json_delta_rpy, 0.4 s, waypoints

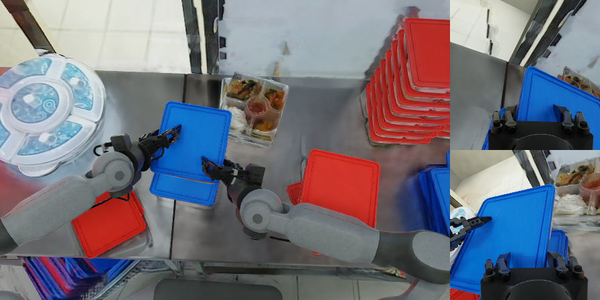R 551 32 215, 64 45 -62, 17 -87 -46, 62. L 637 165 221, 76 -29 -58, 1 -89 45, 62. Camera 117 -35 1261, 41 3 -91, 7 -100 0

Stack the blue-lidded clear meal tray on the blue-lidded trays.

{"right": {"position": {"x": -22.3, "y": 30.4, "z": -0.6}, "rotation": {"roll": 1.1, "pitch": -0.7, "yaw": 2.5}, "grip": 0.61}, "left": {"position": {"x": -29.2, "y": -11.6, "z": -8.0}, "rotation": {"roll": -1.4, "pitch": 0.2, "yaw": -2.5}, "grip": 0.62}}
